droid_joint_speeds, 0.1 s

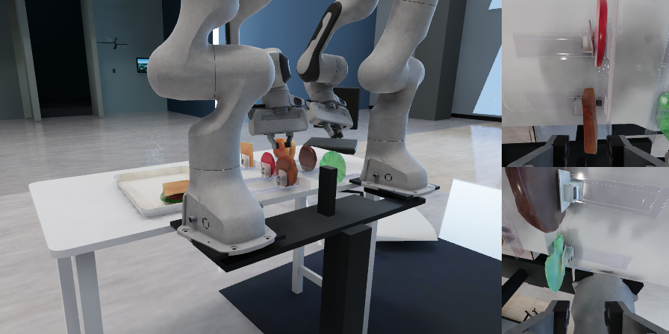R joints 5 -14 -5 -169 10 115 34, 175 -272 141, -63 16 -76, 1 -98 -21, 29. L joints -24 1 -35 -154 -21 143 8, 173 -30 131, -27 2 -96, -7 -100 0, 33. Camera -683 689 349, 79 -56 -25, -58 -82 0

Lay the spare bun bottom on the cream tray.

[0.00, 0.00, 0.00, 0.00, 0.00, 0.00, 0.00, 0.61, -0.06, 0.40, 0.01, -0.06, 0.11, 0.45, -0.11, 0.56]
